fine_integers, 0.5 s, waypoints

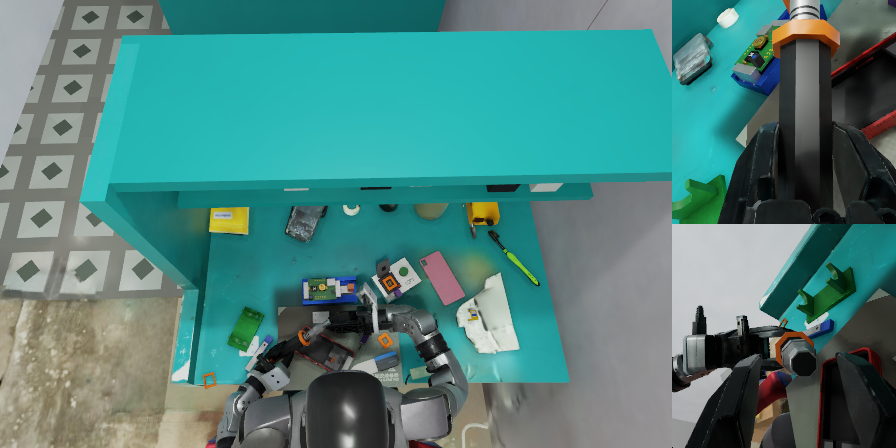R 207 17 121, -1 98 -19, 59 -15 -79, 43. L 156 128 65, 73 -57 -38, -68 -56 -46, 28. Camera 9 27 1188, 39 -2 -92, -3 -100 1
20706,1696,12093,-16914,-5589,-4503,4276,15599,12826,6507,21093,-14254,17015,2780

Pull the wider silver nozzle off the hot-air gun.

20702,1685,12096,-16913,-5587,-4504,4304,15582,12508,6777,20986,-14053,17163,1172
